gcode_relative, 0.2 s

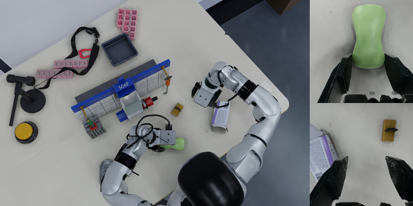R 248 -219 83, -10 35 -93, 92 39 5, 57. L 211 -25 17, -32 -38 -87, -76 65 0, 47. Camera 80 115 1139, 23 -17 -96, -59 -81 0

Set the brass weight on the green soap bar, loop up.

T1 G91 G1 X12.7 Y19.1 Z-16.4 A11.6 B4.8 C-8.3 S49.5
T2 G91 G1 X0.0 Y0.0 Z0.0 A0.0 B0.0 C0.0 S3.5
